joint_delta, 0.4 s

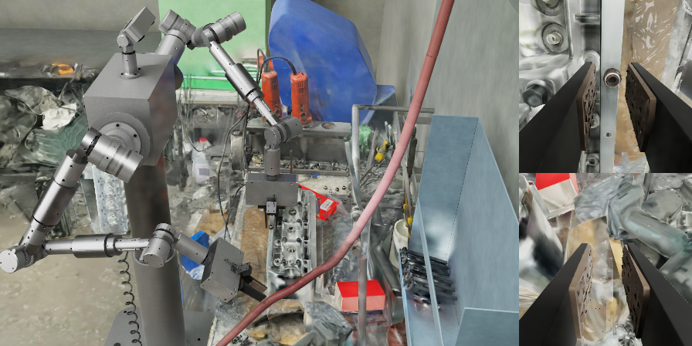R joints 61 -105 -69 -132 32 54 -10, 372 -437 157, 78 2 -62, 0 -100 -2, 19. L joints -53 117 63 -56 -21 -62 -136, 377 -155 161, 0 0 -100, -100 -5 0, 19. Camera 487 -1560 1301, -9 82 -56, 99 10 0

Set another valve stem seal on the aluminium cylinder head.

R500500500500500500500501 L493479480500527486489499
